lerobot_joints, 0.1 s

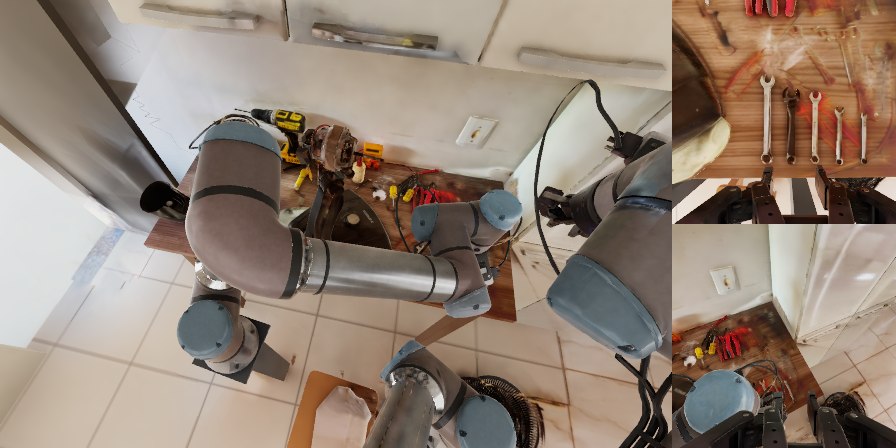R joints 66 -131 103 -90 -90 -183, 310 -296 497, 43 -19 -88, -35 -94 3, 27. L joints 22 -68 93 -115 -89 -252, 355 -211 144, 0 1 -100, 8 -100 -1, 45. Camera -42 -6 911, 49 15 -86, 31 -95 1
{"right_j1.pos": 65.8, "right_j2.pos": -131.2, "right_j3.pos": 103.1, "right_j4.pos": -90.4, "right_j5.pos": -89.9, "right_j6.pos": -183.5, "right_grip.pos": 31, "left_j1.pos": 22.1, "left_j2.pos": -68.3, "left_j3.pos": 93.1, "left_j4.pos": -114.5, "left_j5.pos": -89.4, "left_j6.pos": -252.0, "left_grip.pos": 52}

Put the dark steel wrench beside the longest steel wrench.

{"right_j1.pos": 65.8, "right_j2.pos": -131.2, "right_j3.pos": 103.1, "right_j4.pos": -90.4, "right_j5.pos": -89.9, "right_j6.pos": -183.5, "right_grip.pos": 31, "left_j1.pos": 21.8, "left_j2.pos": -68.8, "left_j3.pos": 92.8, "left_j4.pos": -114.0, "left_j5.pos": -89.4, "left_j6.pos": -252.3, "left_grip.pos": 52}
